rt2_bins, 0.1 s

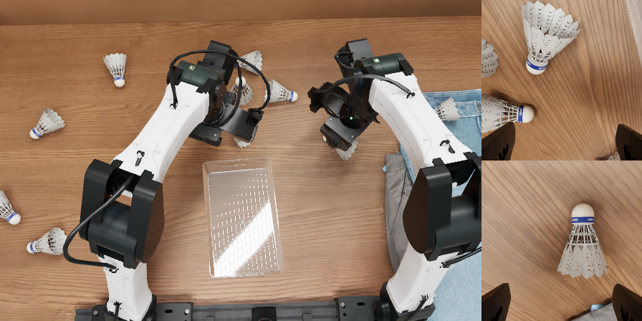R 368 -179 120, 1 4 -100, 72 -69 -2, 65. L 398 91 125, 17 -5 -98, -92 36 -18, 66. Camera 18 42 939, 34 0 -94, -3 -100 -1

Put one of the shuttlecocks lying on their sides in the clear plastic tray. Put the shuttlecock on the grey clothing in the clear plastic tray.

0 130 127 126 124 137 128 91 131 126 123 130 139 112 89
